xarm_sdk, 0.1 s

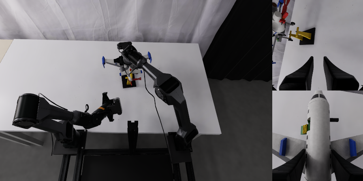R 436 17 173, 48 8 -87, 17 -98 0, 52. L 186 82 116, 72 -33 -60, -68 -21 -70, 20. Camera -191 -29 918, 49 -1 -87, 2 -100 2
right.set_servo_cartesian([435.6, 17.1, 172.9, 179.7, -29.3, 10.1])
right.set_gripper_position(441)
left.set_servo_cartesian([185.9, 81.9, 115.6, -130.7, -22.0, -96.7])
left.set_gripper_position(173)

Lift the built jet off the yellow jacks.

right.set_servo_cartesian([434.1, -16.3, 171.8, 179.6, -29.3, 7.3])
right.set_gripper_position(98)
left.set_servo_cartesian([185.9, 81.9, 115.6, -130.8, -22.1, -96.6])
left.set_gripper_position(177)
